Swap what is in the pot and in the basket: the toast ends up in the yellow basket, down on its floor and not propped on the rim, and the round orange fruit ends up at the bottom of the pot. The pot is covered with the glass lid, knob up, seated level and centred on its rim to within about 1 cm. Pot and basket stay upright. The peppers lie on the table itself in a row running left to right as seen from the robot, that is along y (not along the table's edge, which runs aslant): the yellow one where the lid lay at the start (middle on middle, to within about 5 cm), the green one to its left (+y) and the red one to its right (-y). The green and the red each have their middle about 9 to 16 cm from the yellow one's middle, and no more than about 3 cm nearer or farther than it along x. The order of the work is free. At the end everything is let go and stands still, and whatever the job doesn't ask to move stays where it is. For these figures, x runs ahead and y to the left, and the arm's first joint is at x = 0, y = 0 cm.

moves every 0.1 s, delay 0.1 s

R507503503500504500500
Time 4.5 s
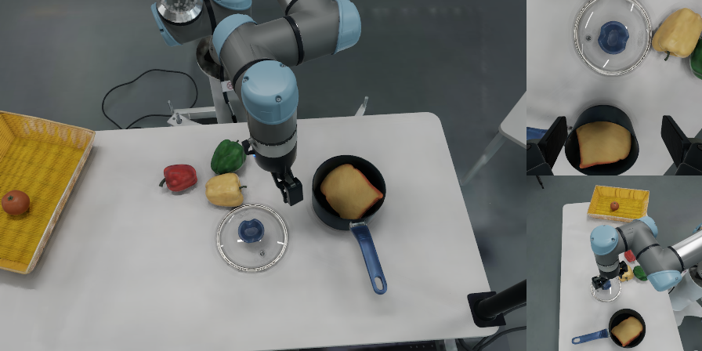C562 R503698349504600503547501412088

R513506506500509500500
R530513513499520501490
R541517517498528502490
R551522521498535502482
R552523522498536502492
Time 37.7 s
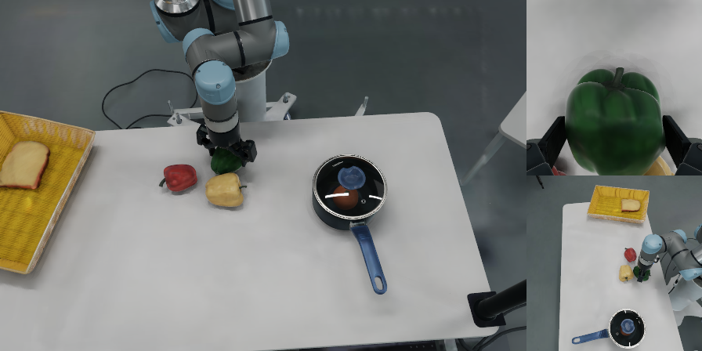C562 R473749393500600500407500537087

R500504500500500500460
R500500500500500500460
R500501500500500500460
R500495500500500500460
R500489500500500500460
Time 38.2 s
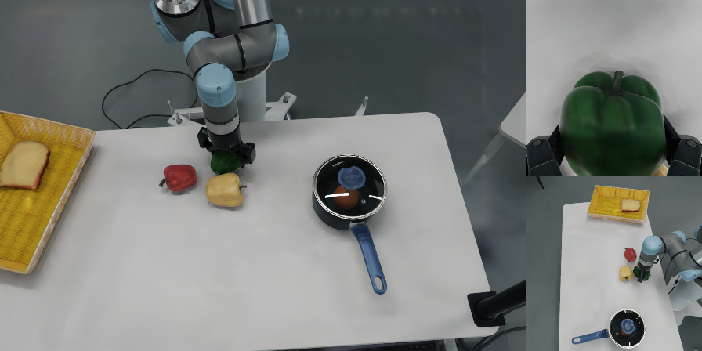C562 R473751393500600500407500537078

R500475500
R500466499
R500468499
R500477499
R500489499
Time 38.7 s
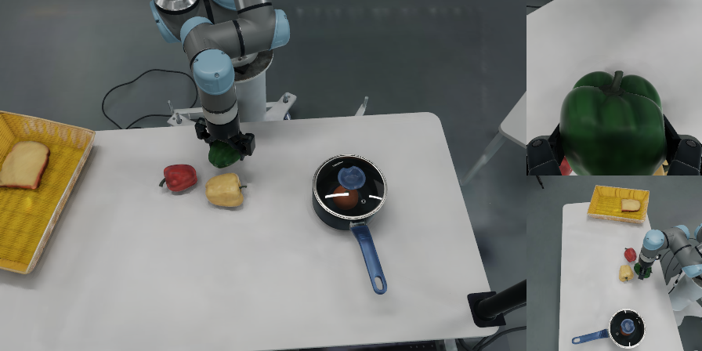C562 R473740393500600500407499537078

R500494499
hold
hold
R500491499
R500484499
R504467493
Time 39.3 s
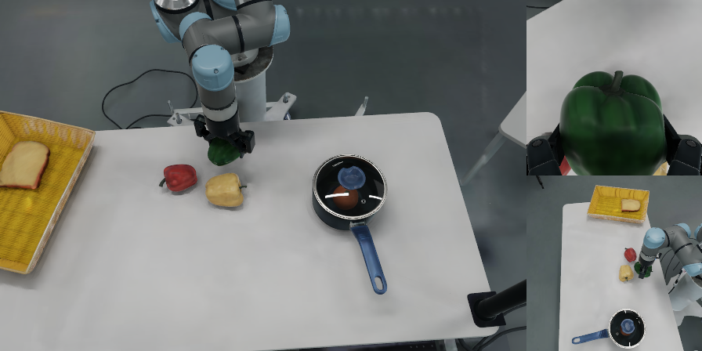C562 R473737393500600500407500537078

R508458487
R520465469
R529482456
R537503444
R538511442
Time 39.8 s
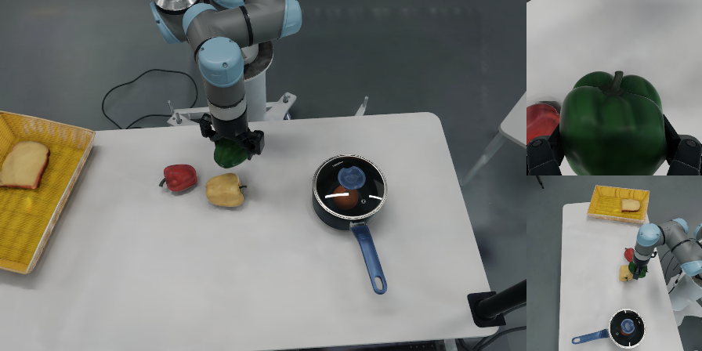C562 R481724381500600500407500537078

R539518440
R539517440
R539518440
R539518440
R539518440
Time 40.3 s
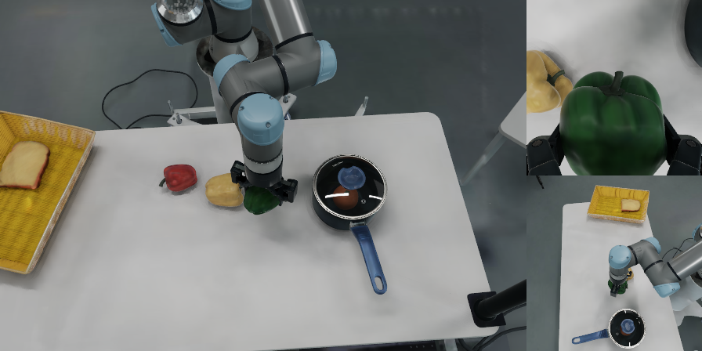C562 R498731354500600500407500537078

R539518440
R536525446
R533532450
R521535469
R512533482
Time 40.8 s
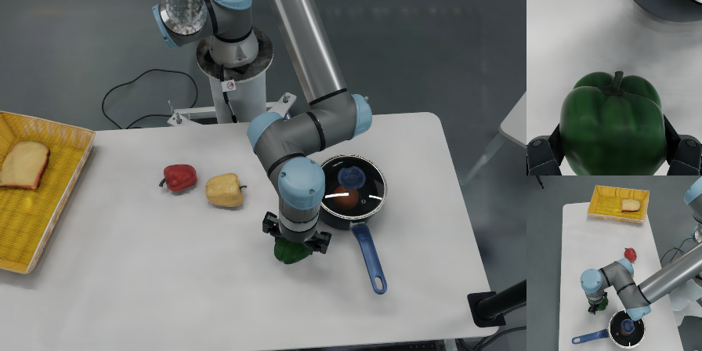C562 R514741330500600500407500537078

R503525497
R502520499
R501510501500500500514
R501506501500500500510
R501502501500500500510
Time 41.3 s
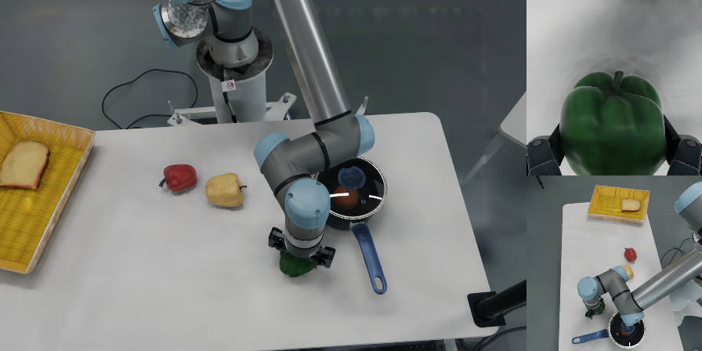C562 R516750327500600500407500537079

R501501501500500500507
hold
hold
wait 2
R500492500500497500500
R500484500500494500500
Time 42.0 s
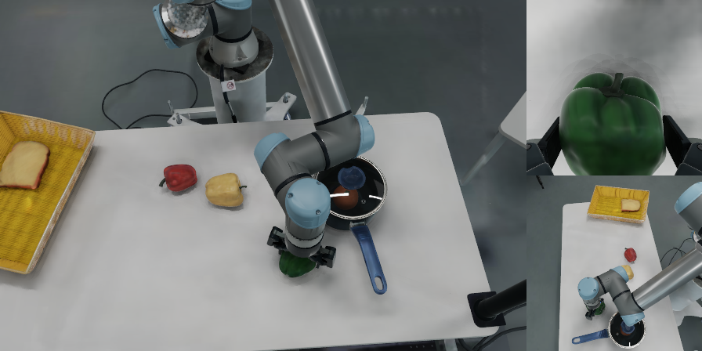C562 R516750327500600500407500537087

R498467502500481500500
R496457503500471500500
R489457510500463500500
R483464516500463500500
R474478526500463499500
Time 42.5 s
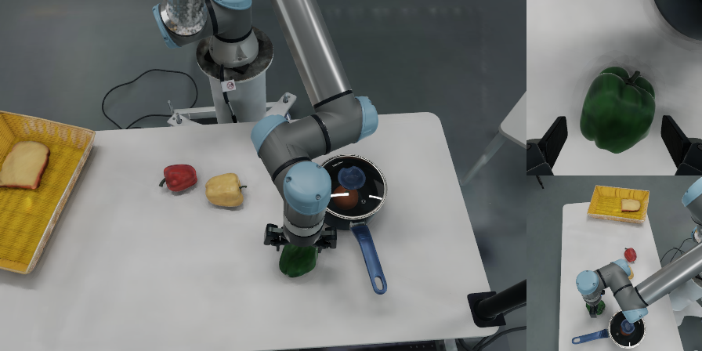C562 R514736330499600500400499501087

R469486531500463499500
R463496538500463499500
R461498540499462500500
R459501542500462500500
R459501541500462500500
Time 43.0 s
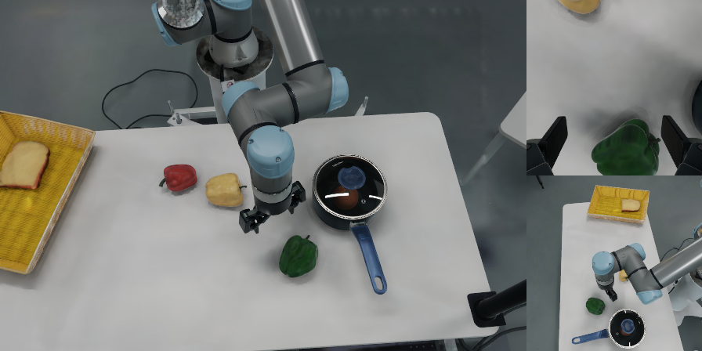C562 R499732345500600500416500445087

R458501541500463500500
R459501541499463500500
R459501541499463500500
R460502540500463500500
R468501531500471500500
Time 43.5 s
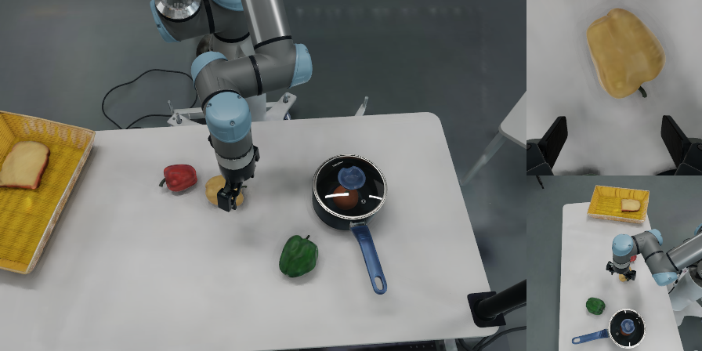C562 R481734363500600500461500408087

R477500522500480500500
R489499510499491500500
R495499505500496500500
hold
hold
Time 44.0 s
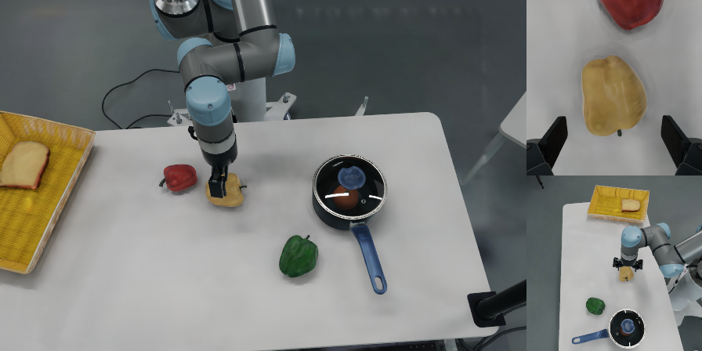C562 R473734371500600500484500401087

hold
hold
R500507499
R500515499
R499528500
R499535501
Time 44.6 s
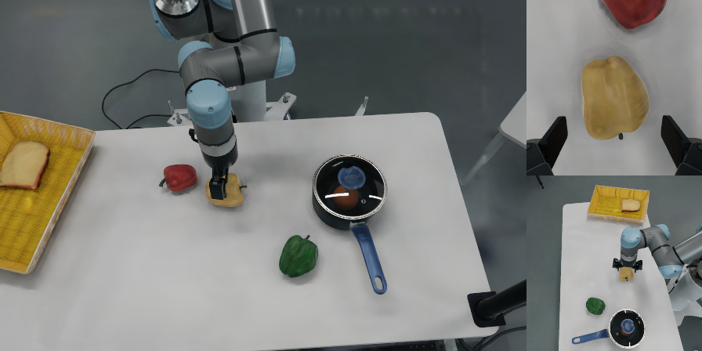C562 R473737371500600500484500401087

R499536501
R500533501
R500525501
R500520501
R500510501500499500460
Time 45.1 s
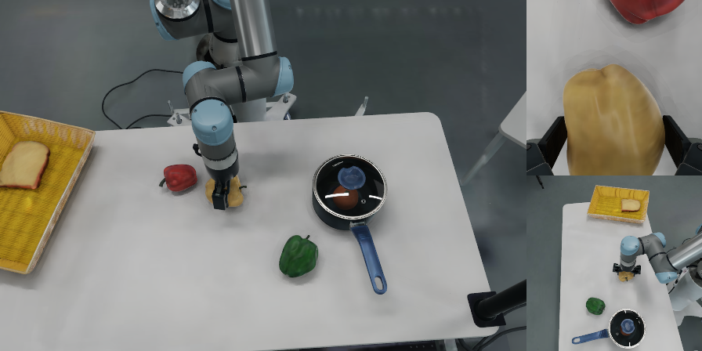C562 R473750371500600500484500401087

R500505501500499500460
R500501501500499500460
R500501501500500500460
R500494501500500500460
R500486501500500500460
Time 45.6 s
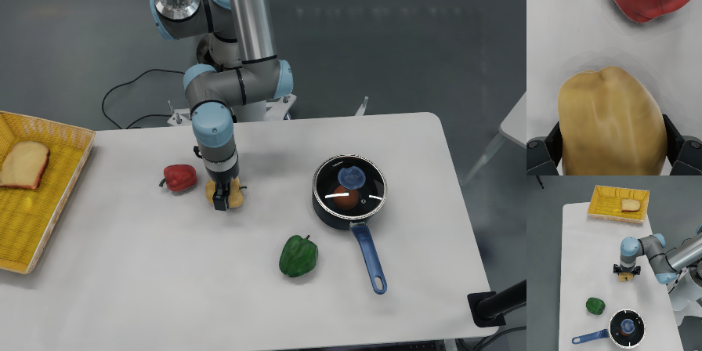C562 R473752371500600500485500401081

R504480495
R507479487
R510486482
R510491481
R507498488
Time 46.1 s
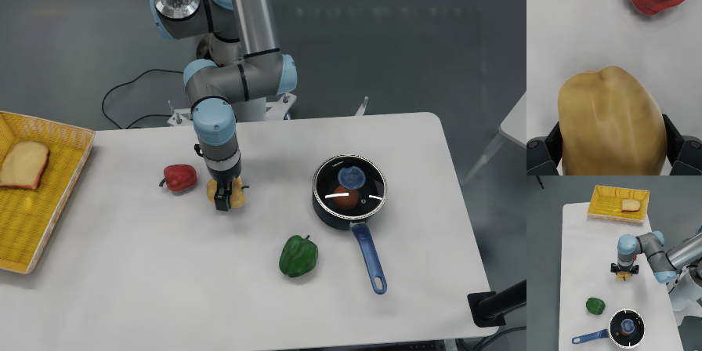C562 R475745366500600499485500401081

R503500495
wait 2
R504501495
R507500489
R516500472
R521500460
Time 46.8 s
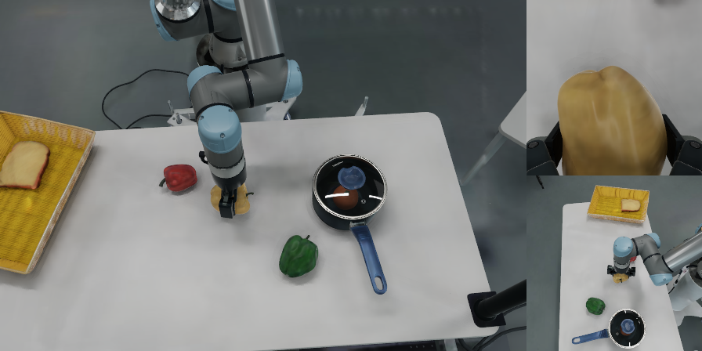C562 R478744362500600500485500401081

R527504449
R527508449
R520514463
R512518478
R504518493
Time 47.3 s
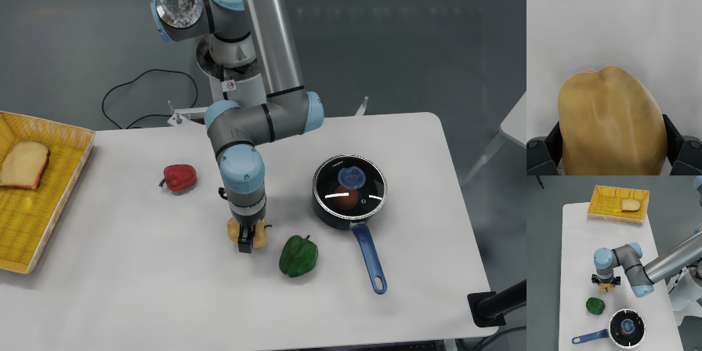C562 R488747342500600500485500401081

R503515497
R501508500500500500514
R501504501501500500506
R500501500501500500506
hold
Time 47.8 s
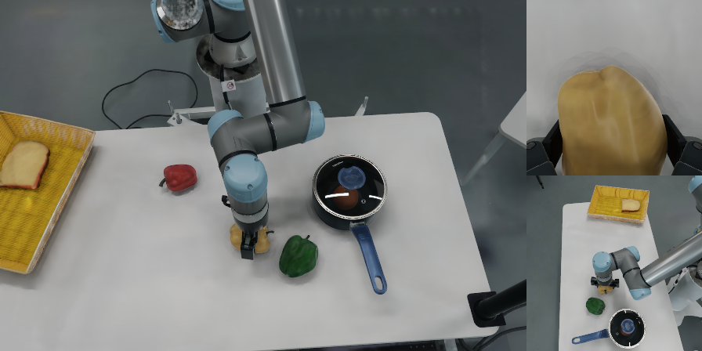C562 R489751341500600500485500401085

hold
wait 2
R500490500
R500480500500498500500
R496457503499494500500
R492441506499490500500
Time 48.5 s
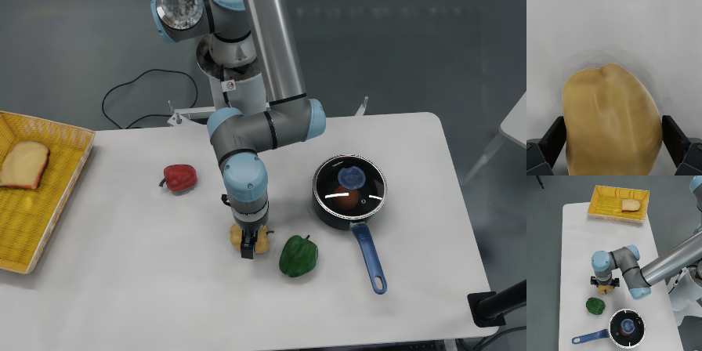C562 R489748341500600501486501401087

R473446521499487500500
R458463533500486500500
R442488546500486500500
R440498549500487500500
R437507551500487500500
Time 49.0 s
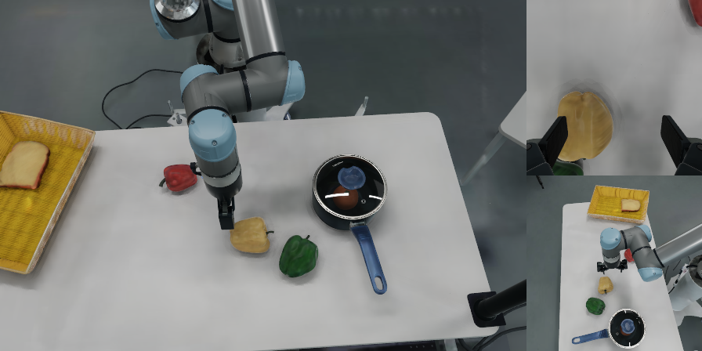C562 R474731354500600500506500400087

R437507551500488500500
R438507549499488500500
R441507548499489500500
R455504536499491500500
R469503525500494500500
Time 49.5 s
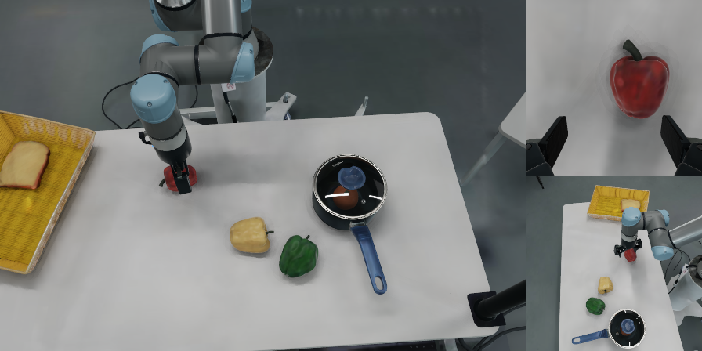C562 R446735375500600500524500403087

R487500510
R494500505
hold
hold
R500506500
R500513500
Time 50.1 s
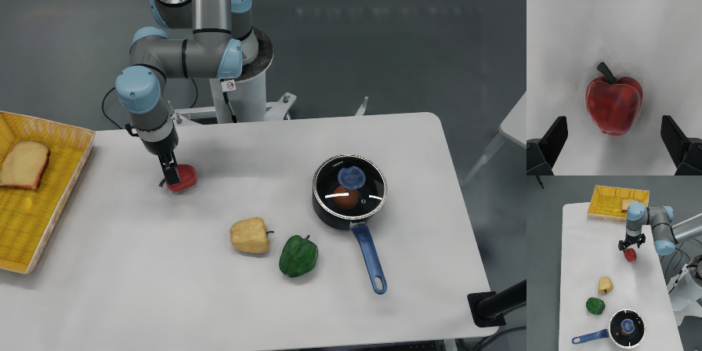C562 R441736380500600500528500404087

R500525500
R500532501
R500533501
R500529501
R500522500
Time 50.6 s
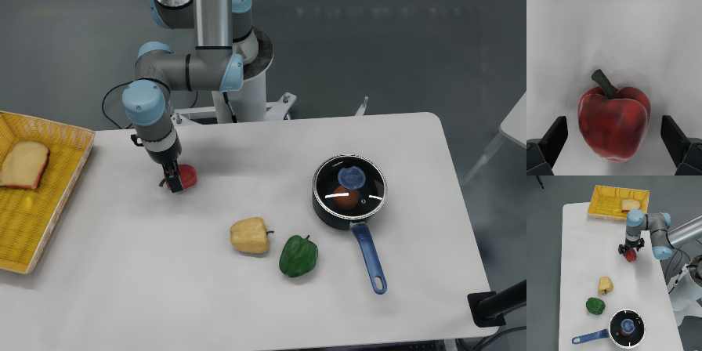C562 R441747380500600500528500404087

R501518500
R501510500500500500460
R501504501500500500460
R500501501500500500460
R500501501500500500460
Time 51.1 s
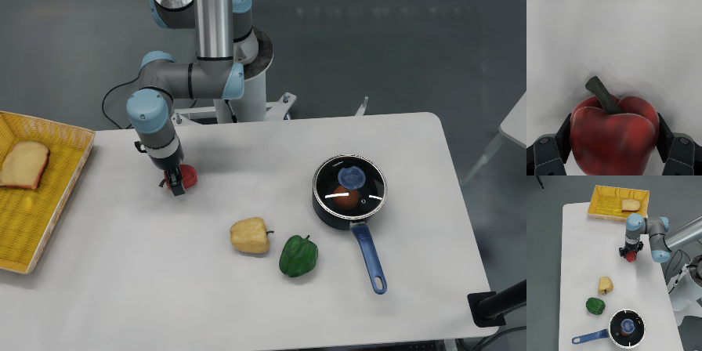C562 R441752380500600500528500404071

R500500500500500500460
R500500500500500500460
R500493500501500500460
R500486500
R504480494
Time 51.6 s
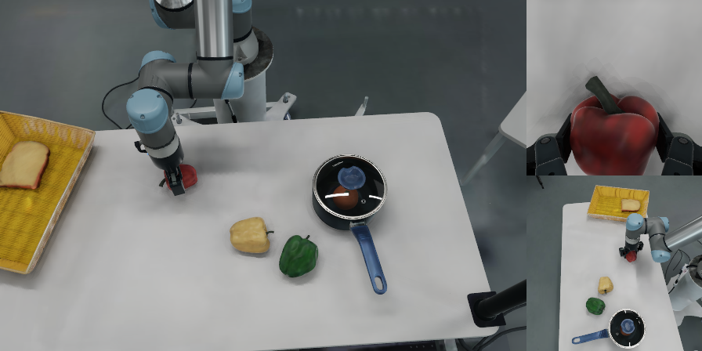C562 R441751380500600500528500404071

R508479489
R511484484
R511490484
R507496489
R504499496
